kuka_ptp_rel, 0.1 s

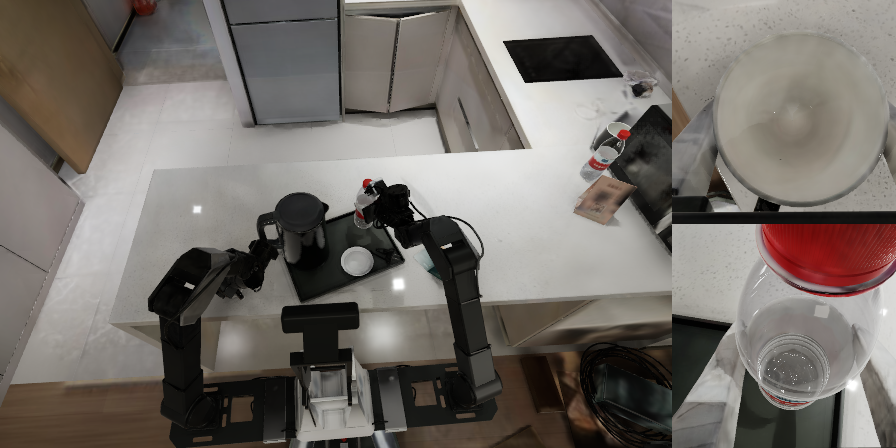R joints 17 133 -74 -34 12 -6, 547 -138 125, 77 45 -45, 49 -87 -2, 62. L joints -27 119 -59 25 45 -86, 335 293 85, 35 59 -73, 86 -51 1, 90. Camera -107 -22 1022, 54 -1 -84, -6 -100 -2

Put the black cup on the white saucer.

R: PTP_REL {A1 0.08, A2 -0.04, A3 -0.04, A4 0.08, A5 -0.06, A6 0.04}
R: GRIP(21.8)
L: GRIP(48.8)
